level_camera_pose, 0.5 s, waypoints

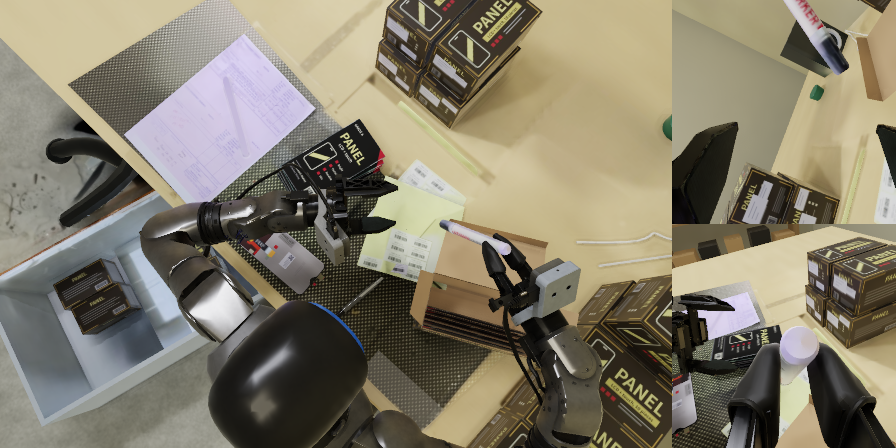R 204 651 106, -43 18 88, 90 15 41, 14. L 79 736 175, 100 -3 5, 5 90 -43, 77. Camera 916, 0 98 20, 100 0 0
R551663276457518588590515541014 L520684294600497505505590457077

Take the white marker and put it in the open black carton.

R565666253482556581598505519000 L506694305581558513451578461078
